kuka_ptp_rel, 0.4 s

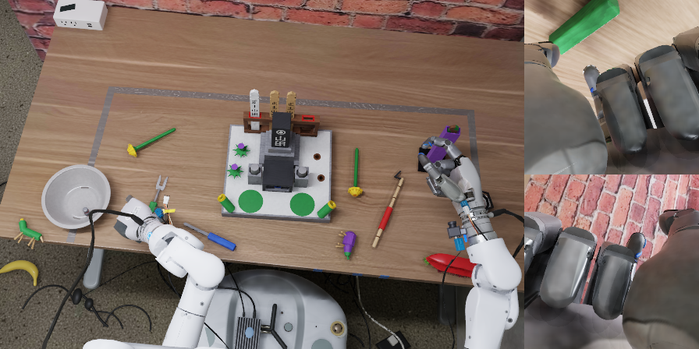R joints -76 -23 28 -116 35 -12 30, 505 -296 318, 37 90 24, -90 28 34, 22, tips -23 -148 238, -20 -175 238, -2 -142 143, 18 -144 136, 36 -150 126. L joints 71 -3 18 -118 116 74 -56, 411 316 49, 26 -3 -96, 12 99 0, 29, tips -46 144 231, -45 180 231, -14 143 136, 7 145 130, 26 152 122. Camera -9 -10 1352, 38 4 -92, 10 -100 0

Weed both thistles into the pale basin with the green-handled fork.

R: GRIP(23.8)
L: PTP_REL {A1 0.85, A2 -0.04, A3 -0.82, A4 2.14, A5 -12.17, A6 -0.86, A7 12.01}
L: GRIP(30.8)
